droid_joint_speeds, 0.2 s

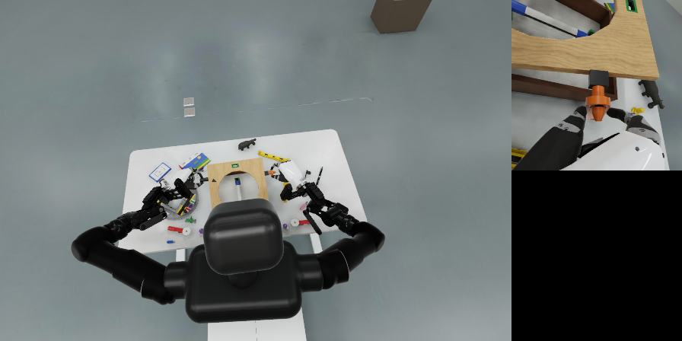R joints 31 -37 30 89 -100 -24 -4, 468 -140 93, 33 71 -62, 85 6 52, 23, tips -3 143 198, -3 169 212, -19 118 166, -41 123 160, -62 131 156. L joints -68 60 9 -101 54 22 2, 444 170 121, 16 -79 -60, 98 3 22, 16, tips 13 123 200, 15 160 215, 27 115 170, 49 119 164, 70 124 158. Camera -108 -35 1151, 49 -3 -87, -8 -100 -1

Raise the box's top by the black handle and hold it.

[0.02, 0.03, -0.01, 0.00, -0.02, 0.01, -0.03, 1.00, 0.000, 0.000, 0.000, 0.000, 0.000, 0.000, 0.000, 0.000, 0.000, 0.000, 0.000, 0.000, 0.000, 0.000, 0.000, 0.00, 0.00, 0.00, 0.00, 0.00, 0.00, 0.00, 1.00, 0.000, 0.000, 0.000, 0.000, 0.000, 0.000, 0.000, 0.000, 0.000, 0.000, 0.000, 0.000, 0.000, 0.000, 0.000]
